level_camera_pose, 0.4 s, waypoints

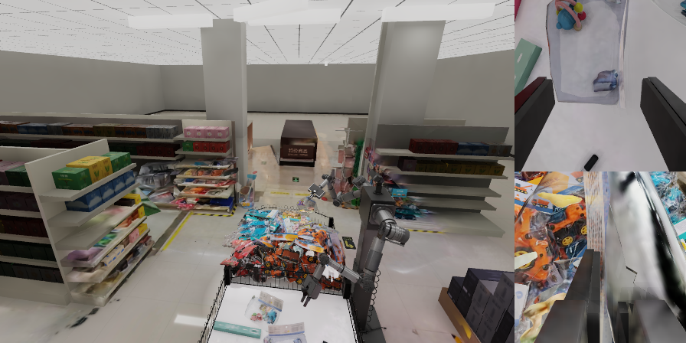R 501 1111 2237, -72 59 -37, -60 -26 76, 4. L 294 1331 1222, -45 83 -34, -15 30 94, 44. Camera 1596, 0 34 94, 100 0 0
R625778809428559463440474576004 L574833555455583466485530594044

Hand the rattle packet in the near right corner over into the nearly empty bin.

R602769770425540447435441547000 L574833556455583466485530594045
